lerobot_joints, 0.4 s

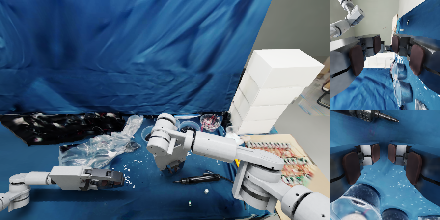R joints 150 -108 9 60 51 -96 53, 447 -63 11, 4 -11 -99, -35 93 -12, 29. L joints -87 -61 113 -57 54 -88 41, 345 178 148, 1 -100 -1, 0 1 -100, 36. Torso joints 362. Base. Camera 58 1 864, 72 -1 -70, 0 -100 2
{"right_j1.pos": 149.5, "right_j2.pos": -108.1, "right_j3.pos": 9.2, "right_j4.pos": 59.8, "right_j5.pos": 51.4, "right_j6.pos": -96.3, "right_j7.pos": 52.6, "right_grip.pos": 29, "left_j1.pos": -86.7, "left_j2.pos": -61.2, "left_j3.pos": 112.7, "left_j4.pos": -56.6, "left_j5.pos": 54.2, "left_j6.pos": -88.2, "left_j7.pos": 41.5, "left_grip.pos": 36, "t1.pos": 361.9, "forward.pos": 0.0, "left.pos": 0.0, "turn_left.pos": 0.0}

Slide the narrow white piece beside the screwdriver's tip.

{"right_j1.pos": 149.7, "right_j2.pos": -110.5, "right_j3.pos": 8.5, "right_j4.pos": 57.4, "right_j5.pos": 51.6, "right_j6.pos": -95.8, "right_j7.pos": 53.0, "right_grip.pos": 29, "left_j1.pos": -86.7, "left_j2.pos": -61.2, "left_j3.pos": 112.7, "left_j4.pos": -56.6, "left_j5.pos": 54.2, "left_j6.pos": -88.2, "left_j7.pos": 41.5, "left_grip.pos": 35, "t1.pos": 361.9, "forward.pos": -0.1, "left.pos": -0.1, "turn_left.pos": 0.0}
